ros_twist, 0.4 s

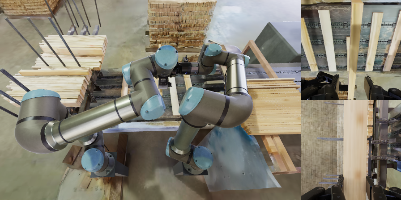R 489 -101 429, 4 100 0, 0 0 -100, 37. L 384 -88 473, 50 -1 -87, 3 100 1, 45. Camera -119 -33 1041, 53 1 -85, -2 -100 -2

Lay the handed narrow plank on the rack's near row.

right_twist: {linear: {x: 0.000, y: -0.001, z: 0.000}, angular: {x: 0.00, y: 0.00, z: 0.00}}
right_gripper: {position: 0.000}
left_twist: {linear: {x: 0.046, y: 0.000, z: -0.083}, angular: {x: 0.00, y: 0.00, z: 0.00}}
left_gripper: {position: 0.040}
